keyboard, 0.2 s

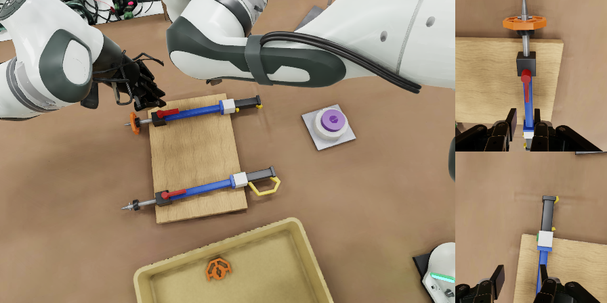R -39 611 446, 12 99 11, 32 6 -95, 48. L -172 642 390, 41 91 8, -20 0 98, 26. Camera 778, 0 93 36, 100 0 0

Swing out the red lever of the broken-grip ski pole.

R> a25 f19 s19 k4 e3 j7
